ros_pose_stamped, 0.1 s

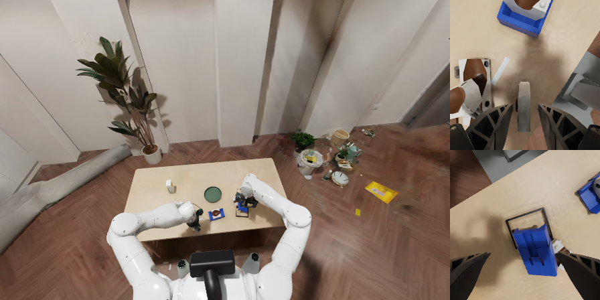R 485 -208 126, 0 0 -100, 44 90 0, 79. L 394 128 60, 8 -12 -99, -83 -55 0, 29. Camera -78 -30 1257, 68 -5 -73, -7 -100 0
right_pose: {position: {x: 0.4854, y: -0.2081, z: 0.1264}, orientation: {x: 0.228, y: 0.974, z: 0.000, w: 0.001}}
right_gripper: {position: 0.0792}
left_pose: {position: {x: 0.3943, y: 0.1281, z: 0.0604}, orientation: {x: 0.878, y: -0.472, z: 0.063, w: 0.035}}
left_gripper: {position: 0.0291}

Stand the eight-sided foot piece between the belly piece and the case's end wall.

left_pose: {position: {x: 0.3955, y: 0.1292, z: 0.0575}, orientation: {x: 0.879, y: -0.471, z: 0.063, w: 0.033}}
left_gripper: {position: 0.0277}
